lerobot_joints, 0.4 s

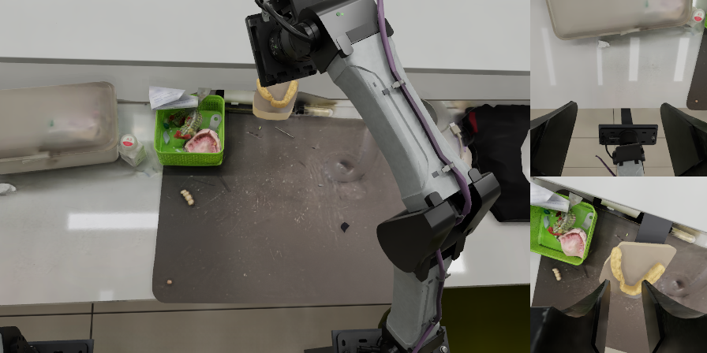R joints 29 119 130 -69 5 9, 422 -93 240, 50 17 -85, 30 -95 -1, 33. L joints 10 85 111 -87 6 9, 275 350 323, 49 -1 -87, 0 -100 2, 87. Camera 0 0 853, 37 -11 -92, -4 -99 10
{"right_j1.pos": 28.6, "right_j2.pos": 118.8, "right_j3.pos": 129.9, "right_j4.pos": -69.4, "right_j5.pos": 5.4, "right_j6.pos": 9.4, "right_grip.pos": 37, "left_j1.pos": 10.3, "left_j2.pos": 85.0, "left_j3.pos": 111.0, "left_j4.pos": -87.2, "left_j5.pos": 5.8, "left_j6.pos": 8.8, "left_grip.pos": 100}

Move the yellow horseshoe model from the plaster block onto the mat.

{"right_j1.pos": 30.1, "right_j2.pos": 122.4, "right_j3.pos": 135.1, "right_j4.pos": -70.0, "right_j5.pos": 6.8, "right_j6.pos": 10.3, "right_grip.pos": 37, "left_j1.pos": 10.3, "left_j2.pos": 85.0, "left_j3.pos": 111.0, "left_j4.pos": -87.2, "left_j5.pos": 5.8, "left_j6.pos": 8.8, "left_grip.pos": 100}
